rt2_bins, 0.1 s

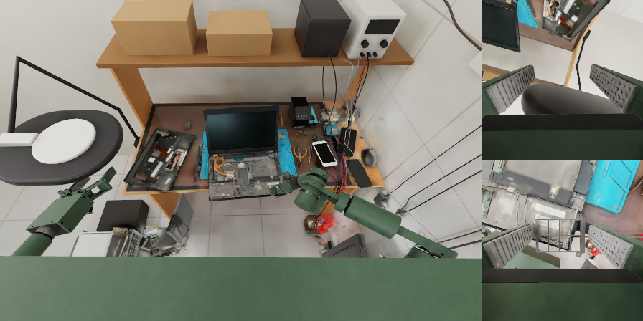R 537 -180 25, 34 14 -93, 38 -92 0, 85. L 447 435 303, 93 -1 -36, -10 96 -28, 85. Base. Camera 117 0 866, 56 0 -83, 0 -100 1

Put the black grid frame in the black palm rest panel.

0 127 128 127 128 128 128 0 128 128 128 128 128 128 0 128 128 128
